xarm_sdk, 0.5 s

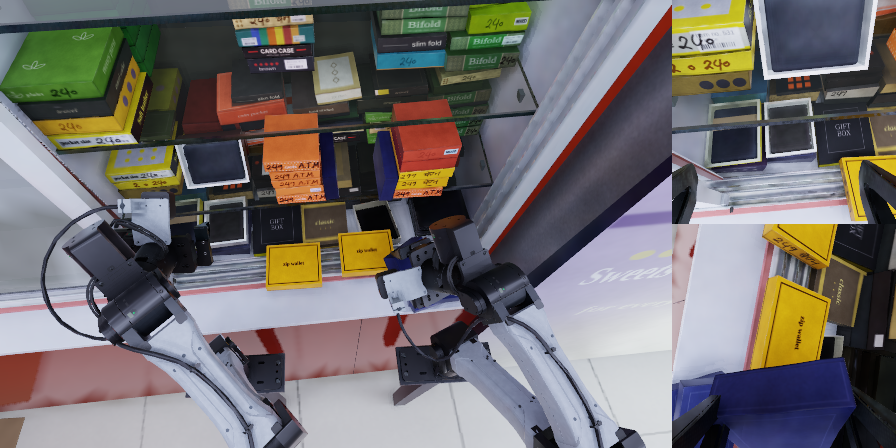R 148 -126 192, 46 44 -78, 77 24 59, 68. L 194 277 314, 85 1 -53, -1 -100 -2, 97. Camera -147 15 896, 50 -2 -87, -5 -100 -1
right.set_servo_cartesian([147.8, -126.1, 192.3, 142.8, -13.3, 117.0])
right.set_gripper_position(587)
left.set_servo_cartesian([193.8, 277.0, 313.8, -177.7, -57.9, -2.2])
left.set_gripper_position(838)

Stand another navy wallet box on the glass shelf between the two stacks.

right.set_servo_cartesian([153.5, -73.1, 258.2, 114.9, -16.1, 138.8])
right.set_gripper_position(499)
left.set_servo_cartesian([193.9, 277.1, 313.7, -177.8, -57.9, -2.1])
left.set_gripper_position(848)
